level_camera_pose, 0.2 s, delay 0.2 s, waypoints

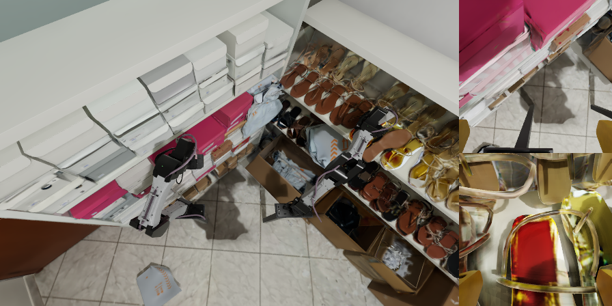R 803 846 554, 79 47 40, 45 0 -89, 85. L -193 795 319, -2 88 48, 100 2 1, 94. Camera 1276, 0 91 41, 100 0 0
R701712389579547540545500411085 L452699330498588548600502501094

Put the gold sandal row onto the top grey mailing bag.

R700714389577548541547499412084
